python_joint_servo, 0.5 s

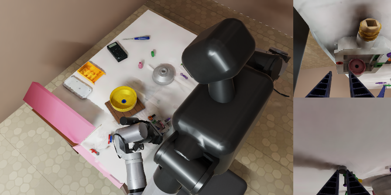R joints 14 -50 -10 -92 -77 47 53, 321 -451 15, 48 17 -86, -27 96 4, 13. L joints -9 32 -28 -121 59 84 -29, 187 25 47, -14 -54 -83, 97 -25 0, 29. Camera -42 415 1153, 32 -39 -86, -78 -62 -1
right.servo_j([0.247, -0.879, -0.177, -1.602, -1.336, 0.824, 0.922])
right.gripper.move(0.013)
left.servo_j([-0.159, 0.550, -0.493, -2.104, 1.029, 1.472, -0.514])
left.gripper.move(0.029)

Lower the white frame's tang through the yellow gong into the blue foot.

right.gripper.move(0.000)
left.servo_j([-0.157, 0.524, -0.532, -2.050, 0.989, 1.435, -0.481])
left.gripper.move(0.031)
